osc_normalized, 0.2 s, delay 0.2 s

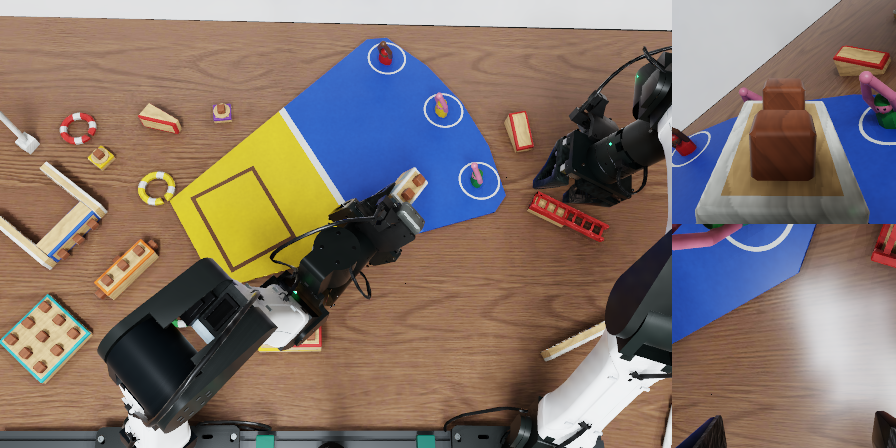R 358 -298 147, 1 37 -93, -24 -90 -36, 53. L 349 -70 127, 78 -60 -16, -60 -67 -43, 31. Camera 15 40 893, 36 -3 -93, 0 -100 3

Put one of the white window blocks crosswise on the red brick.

[-0.030, 0.325, 0.084, 0.104, 0.162, -0.084, -0.08, 0.000, 0.000, 0.000, 0.009, 0.003, 0.005, 1.00]
